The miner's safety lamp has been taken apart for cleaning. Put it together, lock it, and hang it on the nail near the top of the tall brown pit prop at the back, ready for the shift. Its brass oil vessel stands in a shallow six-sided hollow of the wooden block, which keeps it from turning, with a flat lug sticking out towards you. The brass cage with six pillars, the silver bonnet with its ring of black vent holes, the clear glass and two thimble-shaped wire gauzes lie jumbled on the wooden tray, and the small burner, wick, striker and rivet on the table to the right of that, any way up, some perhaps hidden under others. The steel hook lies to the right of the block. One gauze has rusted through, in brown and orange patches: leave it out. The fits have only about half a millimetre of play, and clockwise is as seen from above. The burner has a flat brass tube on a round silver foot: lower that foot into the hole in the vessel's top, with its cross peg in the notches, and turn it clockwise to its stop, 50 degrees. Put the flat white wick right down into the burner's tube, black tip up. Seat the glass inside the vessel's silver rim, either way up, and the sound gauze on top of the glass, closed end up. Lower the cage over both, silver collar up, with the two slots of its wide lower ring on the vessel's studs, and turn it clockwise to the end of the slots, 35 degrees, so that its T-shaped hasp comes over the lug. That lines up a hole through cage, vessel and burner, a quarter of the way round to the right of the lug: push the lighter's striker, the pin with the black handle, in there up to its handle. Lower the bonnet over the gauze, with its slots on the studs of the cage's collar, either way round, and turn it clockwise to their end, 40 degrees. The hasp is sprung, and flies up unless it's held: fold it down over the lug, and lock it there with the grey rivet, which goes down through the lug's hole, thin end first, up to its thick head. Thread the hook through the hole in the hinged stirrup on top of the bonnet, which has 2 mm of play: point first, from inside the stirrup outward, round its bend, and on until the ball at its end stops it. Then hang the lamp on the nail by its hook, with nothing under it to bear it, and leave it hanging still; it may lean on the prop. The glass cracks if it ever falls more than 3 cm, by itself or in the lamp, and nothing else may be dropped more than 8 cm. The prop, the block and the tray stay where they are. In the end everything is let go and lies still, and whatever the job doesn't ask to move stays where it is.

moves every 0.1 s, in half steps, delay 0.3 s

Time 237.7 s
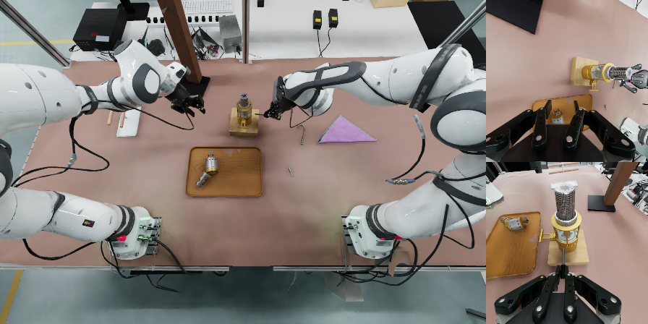C570 R524704385443582507511500599012e615582306 L449682372541591500591459501052e380567274

R499508502
hold
R504492497
R505490496
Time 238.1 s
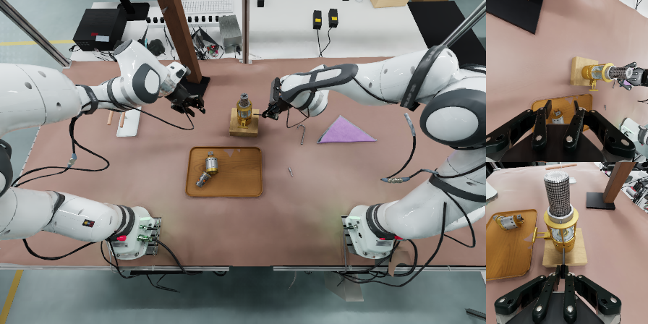C570 R523709388444582507512500599012e614585309 L449682372541591500591459501052e380567274

R506492494
R506492494
R506494494
R506494494
R505496491
R505498491
R505500491
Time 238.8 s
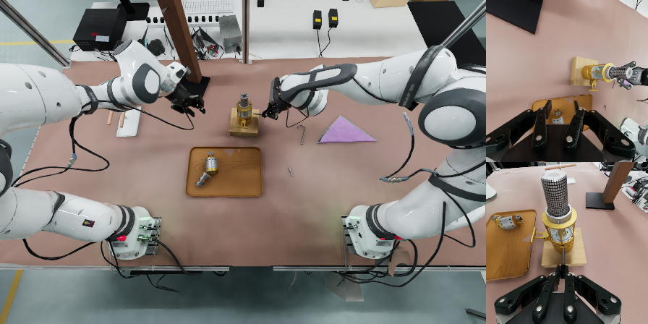C570 R522708388444582508512499599012e614585309 L449682372541591500591459501052e380567274

R505500491
R503500495
hold
hold
